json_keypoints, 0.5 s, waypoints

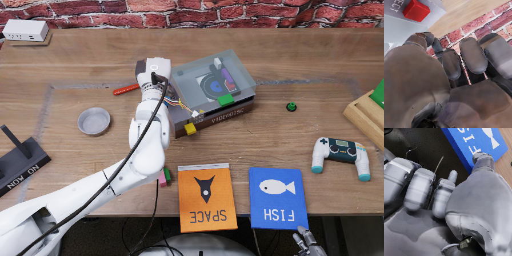R 266 -259 5, 88 46 -14, 15 0 99, 38, tips -62 -141 235, -59 -187 235, -28 -144 134, -8 -148 132, 10 -153 129. L 663 91 142, 42 8 -90, 83 37 42, 0, tips -58 162 212, -60 168 213, -32 146 134, -10 144 129, 6 152 117. Camera 40 13 880, 53 1 -85, 1 -100 0
{"right": {"points": [160.9, -313.9, 21.6, 261.9, -259.0, -23.2, 270.6, -258.7, 33.9], "thumb": [-62.1, -140.7, 234.6], "index": [-59.0, -187.4, 235.2], "middle": [-28.4, -144.5, 133.7], "ring": [-8.2, -148.1, 132.4], "little": [10.3, -153.1, 129.4]}, "left": {"points": [612.0, 81.5, 250.1, 670.9, 95.0, 146.0, 654.4, 87.7, 137.6], "thumb": [-58.4, 162.4, 212.0], "index": [-60.2, 167.7, 213.1], "middle": [-32.4, 145.6, 134.4], "ring": [-10.1, 143.7, 129.1], "little": [5.8, 151.5, 117.1]}}

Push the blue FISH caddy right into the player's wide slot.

{"right": {"points": [187.2, -302.9, 18.1, 288.0, -246.6, -26.1, 296.2, -246.5, 32.7], "thumb": [-61.8, -141.3, 234.6], "index": [-58.7, -186.7, 235.0]}, "left": {"points": [611.9, 81.6, 250.1, 671.0, 94.9, 146.1, 654.4, 87.7, 137.6], "thumb": [-59.0, 161.5, 212.6], "index": [-60.0, 167.0, 212.8], "ring": [-10.1, 143.7, 129.0]}}
